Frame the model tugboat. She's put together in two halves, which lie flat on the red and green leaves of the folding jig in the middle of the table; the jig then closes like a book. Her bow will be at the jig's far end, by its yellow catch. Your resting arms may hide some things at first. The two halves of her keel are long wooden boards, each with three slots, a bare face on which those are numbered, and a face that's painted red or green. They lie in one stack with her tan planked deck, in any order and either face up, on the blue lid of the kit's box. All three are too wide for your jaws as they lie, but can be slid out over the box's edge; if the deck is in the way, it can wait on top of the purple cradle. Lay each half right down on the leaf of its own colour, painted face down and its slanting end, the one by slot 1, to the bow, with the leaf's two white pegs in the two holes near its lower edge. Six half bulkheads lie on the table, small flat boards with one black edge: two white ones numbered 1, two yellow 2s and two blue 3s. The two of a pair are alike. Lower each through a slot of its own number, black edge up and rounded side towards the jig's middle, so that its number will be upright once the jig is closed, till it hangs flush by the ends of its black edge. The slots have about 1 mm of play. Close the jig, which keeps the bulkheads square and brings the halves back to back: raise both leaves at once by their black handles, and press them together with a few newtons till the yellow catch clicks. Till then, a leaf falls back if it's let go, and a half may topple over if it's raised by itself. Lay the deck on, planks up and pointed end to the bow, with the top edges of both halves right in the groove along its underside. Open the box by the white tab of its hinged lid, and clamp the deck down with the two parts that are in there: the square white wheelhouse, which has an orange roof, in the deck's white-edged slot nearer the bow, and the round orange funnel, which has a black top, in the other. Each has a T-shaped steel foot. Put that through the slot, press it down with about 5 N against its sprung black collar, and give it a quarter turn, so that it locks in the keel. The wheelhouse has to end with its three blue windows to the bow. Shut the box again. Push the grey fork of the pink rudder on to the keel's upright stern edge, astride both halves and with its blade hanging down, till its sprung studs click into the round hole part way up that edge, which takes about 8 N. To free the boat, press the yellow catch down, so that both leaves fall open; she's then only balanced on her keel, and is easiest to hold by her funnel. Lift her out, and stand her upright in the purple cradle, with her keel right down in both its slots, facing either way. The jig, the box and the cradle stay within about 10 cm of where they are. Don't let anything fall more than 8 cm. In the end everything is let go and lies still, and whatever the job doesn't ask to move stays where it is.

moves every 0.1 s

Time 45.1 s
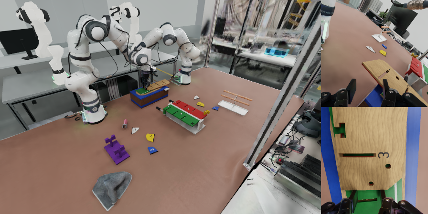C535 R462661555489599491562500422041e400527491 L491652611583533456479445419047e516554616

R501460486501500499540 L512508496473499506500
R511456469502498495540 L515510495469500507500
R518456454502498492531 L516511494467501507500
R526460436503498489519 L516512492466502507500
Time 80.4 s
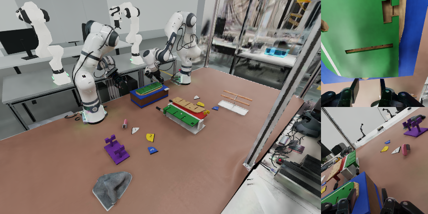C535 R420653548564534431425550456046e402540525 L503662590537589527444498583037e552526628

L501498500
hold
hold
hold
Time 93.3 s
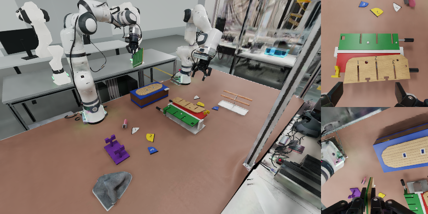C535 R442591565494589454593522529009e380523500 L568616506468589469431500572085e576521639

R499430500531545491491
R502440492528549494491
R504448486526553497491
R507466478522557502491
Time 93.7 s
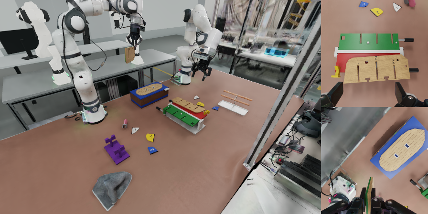C535 R446574563485598485598513484009e372521492 L568616506468589469431500572086e576521639

R510480472520559507491e465499483
R510500466516559512491e469500487
R509515462514557516491
R506527461511555520491
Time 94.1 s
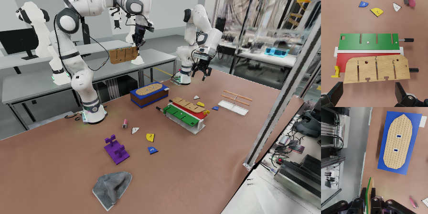C535 R454574552471595511570529435009e369521489 L568616506468589469431500572085e576521639

R502532462510554522491
R499535464509552524491
R496536466509551526491
R494536469510550528491
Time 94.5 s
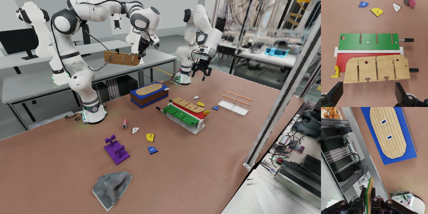C535 R458587539459585533519544412009e370520487 L568616506468589469431500572085e576521639

R494536472510549529491
R494536475511549532491
R494536478512548534491
R496535481513548537491
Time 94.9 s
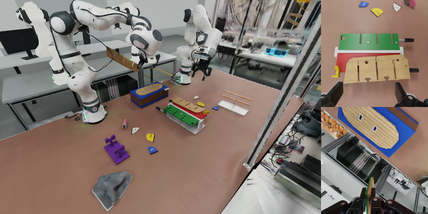C535 R457601528456568559462546420009e373520484 L568616506468589469431500572085e576521639

R498533483514548539491
R501530487515548541491
R504527489516548543491
R509524490518547545491
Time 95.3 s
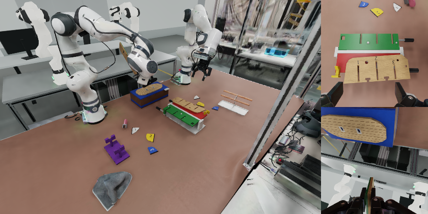C535 R457613521466542584415525453009e380521481 L568616506468589469431500572085e576521639

R514521490519546546491
R521519489520544547491
R527517488521543547491
R534515486522541547491
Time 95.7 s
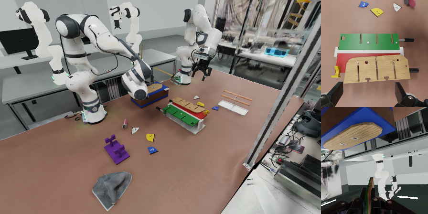C535 R462623517492516598402482495009e390524475 L568616506468589469431500572085e576521639

R539515483523539546491
R544516478524537545491
R547517474524535544491
R550520469524533542491
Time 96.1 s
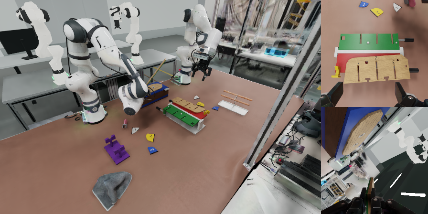C535 R474631512524500597425436519009e402528470 L568616506468589469431500572085e576521639

R551522466524531540491
R551526462523530538491
R551529460523529536491
R549531458521527533491e522518483
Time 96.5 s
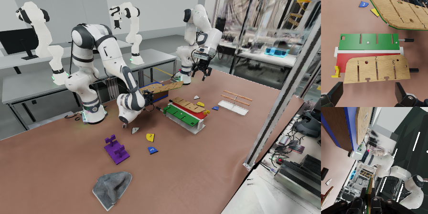C535 R487642503552496586464408517009e412534465 L568616506468589469431500572085e576521639

R547531458520525530491e520518483
R541529463517521524491
R536527468515517519491
R527527477510512512491
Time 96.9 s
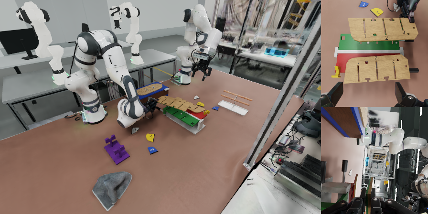C535 R496654494567499574493400505009e418541461 L568616506468589469431500572085e576521639

R521528484506509507491
R516523489503507502491
R513518491502506500491
R511507491501505498491
